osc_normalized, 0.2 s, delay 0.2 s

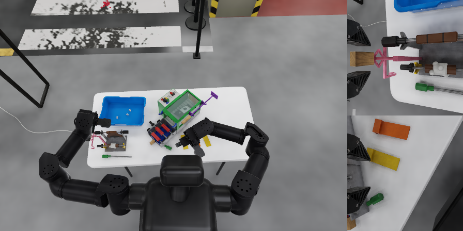R 382 -28 117, 25 17 -95, -52 85 2, 49. L 403 563 186, -1 38 -92, -100 -3 0, 48. Camera -93 15 1377, 47 1 -88, 1 -100 -1

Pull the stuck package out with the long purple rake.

[0.143, -0.326, -0.042, -0.074, 0.129, -0.098, -0.09, 0.000, 0.000, 0.000, 0.000, 0.000, 0.000, 0.08]
